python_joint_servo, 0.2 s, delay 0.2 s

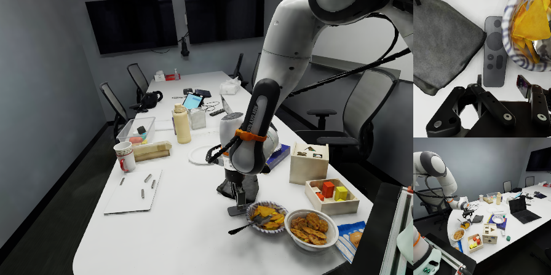R joints 6 35 1 -130 -4 166 -44, 509 65 53, -1 -1 -100, -79 61 0, 64. Camera 109 562 630, 66 -62 -43, -72 -69 -10
arm.servo_j([0.097, 0.610, 0.022, -2.275, -0.069, 2.892, -0.773])
arm.gripper.move(0.064)

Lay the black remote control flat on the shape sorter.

arm.servo_j([0.099, 0.613, 0.023, -2.270, -0.055, 2.895, -0.787])
